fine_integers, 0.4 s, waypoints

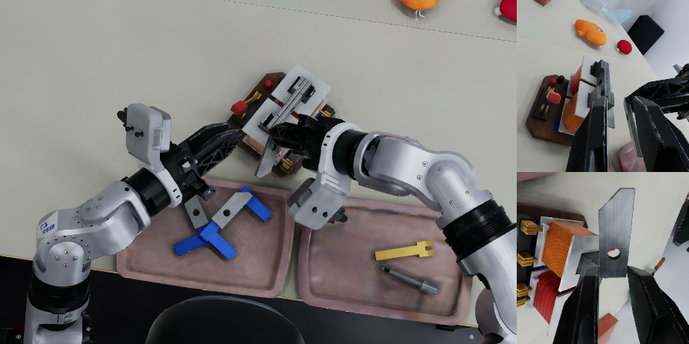R 331 -11 121, 27 71 -65, 3 67 74, 20. L 318 52 147, 75 -63 -22, -40 -69 61, 19. Camera 84 -18 916, 24 3 -97, 14 -99 0
33070,-1076,12133,1964,26501,11627,1986,31817,5192,14746,19795,-233,12214,1872

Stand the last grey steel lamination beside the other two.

35464,66,13659,2941,25879,11626,0,31817,5192,14747,19807,-228,12210,1960
